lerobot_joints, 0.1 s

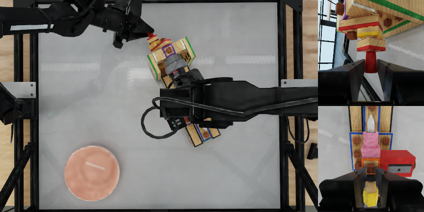R joints 0 106 91 -74 -1 65, -2 -108 142, -2 0 -100, -42 91 1, 13. L joints 43 117 60 18 44 -77, 227 25 92, -14 -89 -43, -20 45 -87, 18. Camera -5 -6 716, 1 1 -100, -1 -100 -1
{"right_j1.pos": -0.1, "right_j2.pos": 106.2, "right_j3.pos": 90.9, "right_j4.pos": -73.9, "right_j5.pos": -1.2, "right_j6.pos": 64.6, "right_grip.pos": 16, "left_j1.pos": 43.1, "left_j2.pos": 117.5, "left_j3.pos": 60.1, "left_j4.pos": 18.4, "left_j5.pos": 44.3, "left_j6.pos": -76.7, "left_grip.pos": 22}

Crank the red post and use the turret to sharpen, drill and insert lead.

{"right_j1.pos": -0.1, "right_j2.pos": 106.2, "right_j3.pos": 90.9, "right_j4.pos": -73.9, "right_j5.pos": -1.2, "right_j6.pos": 64.6, "right_grip.pos": 0, "left_j1.pos": 42.9, "left_j2.pos": 119.1, "left_j3.pos": 61.1, "left_j4.pos": 19.0, "left_j5.pos": 44.6, "left_j6.pos": -76.7, "left_grip.pos": 0}
